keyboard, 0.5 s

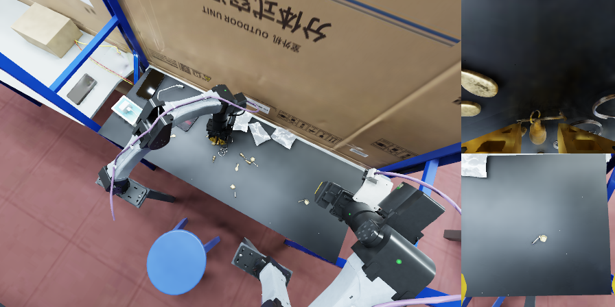R 295 538 34, 21 89 41, 88 1 -48, 93. L -44 831 298, -8 93 -35, 97 -1 -26, 19. Camera 847, 1 96 28, 100 -1 0

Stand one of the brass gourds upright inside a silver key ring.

L> a1 x14
